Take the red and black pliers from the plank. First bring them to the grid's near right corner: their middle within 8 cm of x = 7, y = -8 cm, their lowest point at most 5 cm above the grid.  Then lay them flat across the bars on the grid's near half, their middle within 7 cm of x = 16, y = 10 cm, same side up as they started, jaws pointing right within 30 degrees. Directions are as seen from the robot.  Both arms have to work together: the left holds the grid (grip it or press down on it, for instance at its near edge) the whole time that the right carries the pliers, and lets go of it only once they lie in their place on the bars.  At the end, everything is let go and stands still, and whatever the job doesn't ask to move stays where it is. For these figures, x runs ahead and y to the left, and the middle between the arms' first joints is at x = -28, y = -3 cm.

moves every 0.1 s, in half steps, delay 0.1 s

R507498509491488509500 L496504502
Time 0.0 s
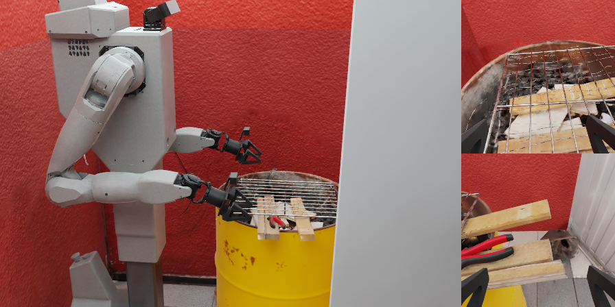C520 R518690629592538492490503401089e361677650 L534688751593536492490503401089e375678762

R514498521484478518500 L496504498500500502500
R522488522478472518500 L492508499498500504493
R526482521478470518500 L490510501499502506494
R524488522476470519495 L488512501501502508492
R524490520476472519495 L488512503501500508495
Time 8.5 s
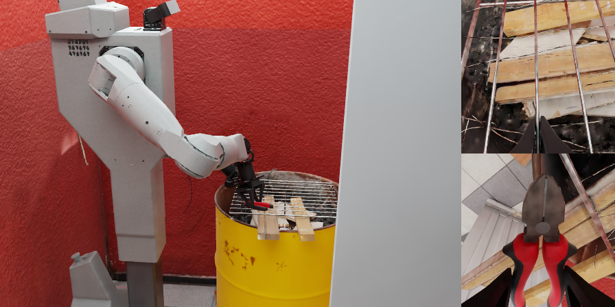C520 R523701664529592473560505580046e474628579 L522723756574567493490500400005e373676769

R420532563505438508490
R432522560504440504490e464540498
R463504548504450500490e457544497
R464508540504456502490e457542497
R464516520503476506490
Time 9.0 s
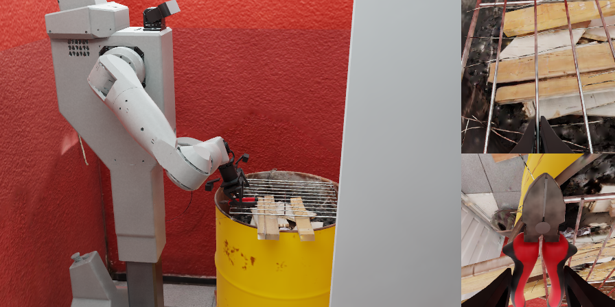C520 R511705678536593491518503598046e468635579 L522723756574567493490500400005e373676769

R482510504500494502490
R504496500
R510492501
R506494501
R504496502
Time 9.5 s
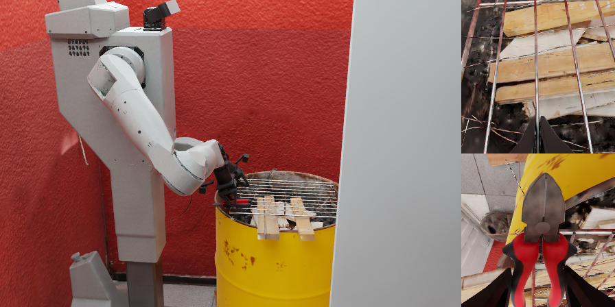C520 R505708680534594495507503600046e464638578 L522723756574567493490500400005e373676769

R502496502
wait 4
R508498515502484502490
R516498533502470504490
R530496553502454504490e508516521
R537496566502444504490e511524531
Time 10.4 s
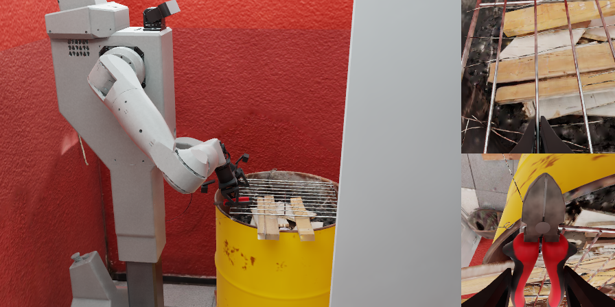C520 R508707684533594501492502600046e466637579 L522723756574567493490500400005e373676769

R535506579503438506490
R523518582499436510490
R541504584500438504490e554498557
R555494585502438502490e559490560
R545506578500438504490
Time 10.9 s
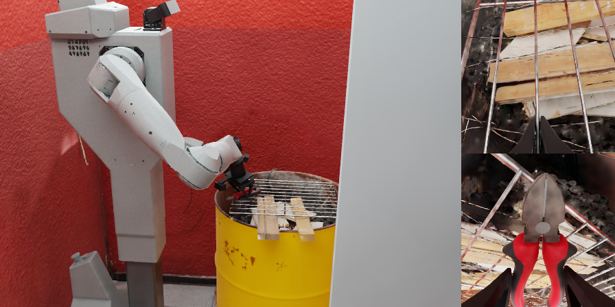C520 R515708701524595518445498583046e474639588 L522723756574567493490500400005e373676769

R536514573497438506490
R537512562496438504490
R537510560496438502490e591418575
R533508545496444500490e580418568
R532508537496448500490e570426567
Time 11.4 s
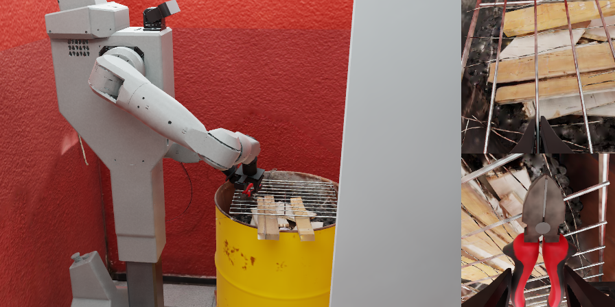C520 R522712719505596528409493541046e490630603 L522723756574567493490500400005e373676769

R527508523496468498490e537466544
R519510512498490498490
R502516504
R489526495
R490518497498500502517e486526498
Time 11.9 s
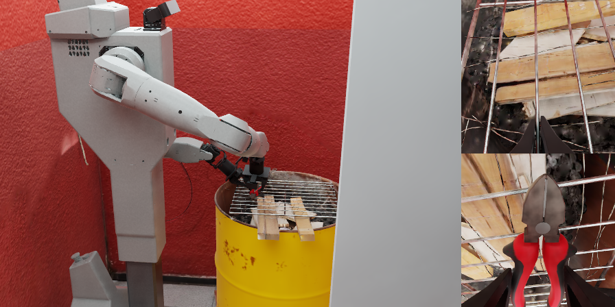C520 R527714723502596527403495523046e498623611 L522723756574567493490500400005e373676769

R496504500500500502517e488522497
R496502502502502502516
R495508494
R495510492
R496506496
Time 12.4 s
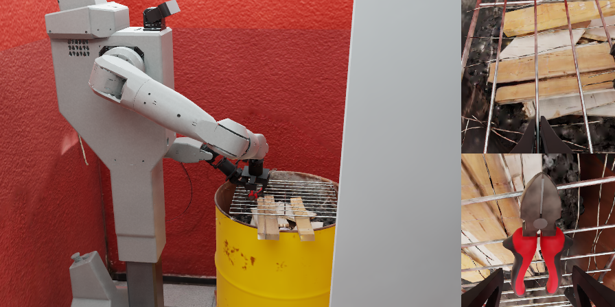C520 R527714723501596527403495523062e496626611 L522723756574567493490500400005e373676769

hold
hold
hold
hold
hold
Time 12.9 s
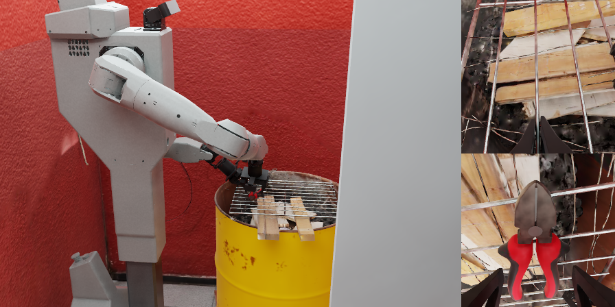C520 R526715723501596527403494523062e496626610 L522723756574567493490500400005e373676769

hold
R502480496504500500500 L500500500500500500520
R499460492508500499500 L502500500500500500520
R500440484510500499500 L498490500500500500516
R503428475510502497500 L496480502
R506438479510502495500e483486454 L494482503
R501442470510500497500e476486444 L480456502
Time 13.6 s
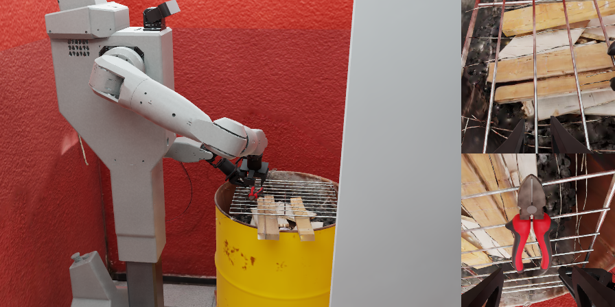C520 R526704720502594534403493524062e494622602 L521722756574567492490500401023e373676770

R495442456512500497500 L462432506
R490460463508500499500 L464442506
R501478474 L474470505e476484517
R505486491 L482490504e486490518
R500486498502498500500 L487490505
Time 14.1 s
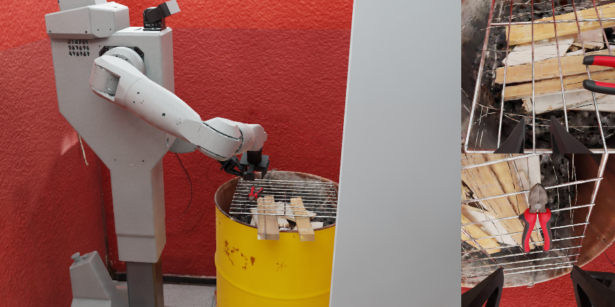C520 R525694713504592539403494524062e489619591 L516710756574567492490499401023e367673771

R498488496 L486490503
R501490492502500498500 L488488503
R501490492 L488488503
R500494496 L490494503
L494498505e495496513
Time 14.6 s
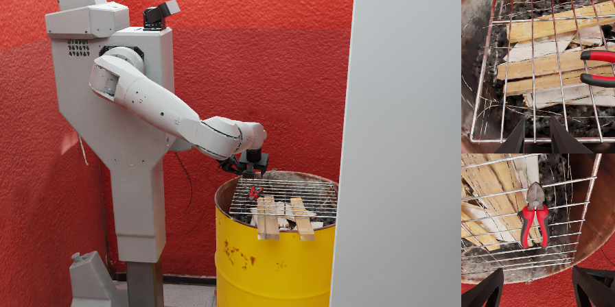C520 R524692712504591540403493524062e488618590 L514708756574567492489500401023e366671773

R502496502 L496500504e499496512
R502496502 L498500504
hold
hold
hold
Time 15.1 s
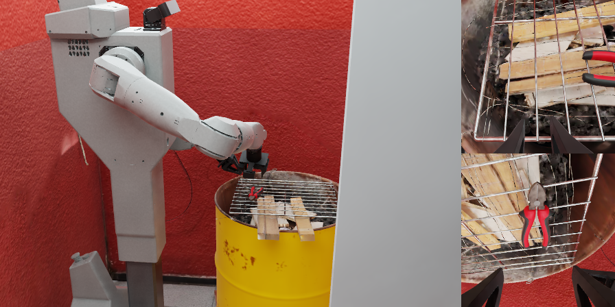C520 R525692712504591540403494524062e488618590 L513708757574567492490500401023e365671774

hold
hold
hold
hold
hold
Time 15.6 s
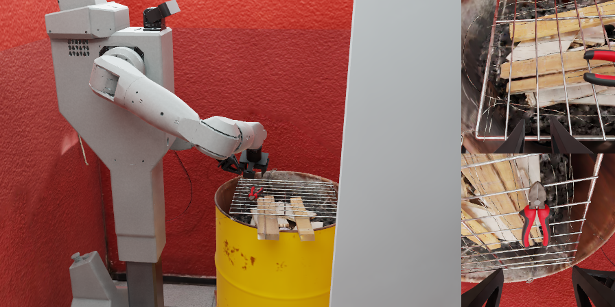C520 R525692712504591540403494524062e488618590 L513708757574567493490500400023e365671774

hold
hold
hold
hold
hold
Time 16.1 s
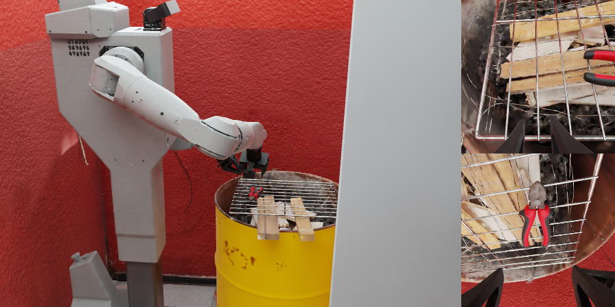C520 R525692712504591540403494524062e488618590 L513708757574567493490500400023e365671774

hold
hold
hold
hold
hold
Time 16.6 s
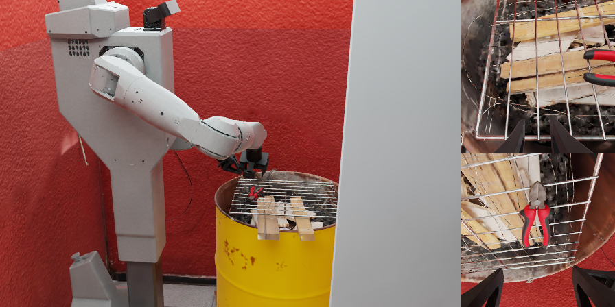C520 R525692712504591540403494524062e488618590 L513708757574567493490500400023e365671774

done
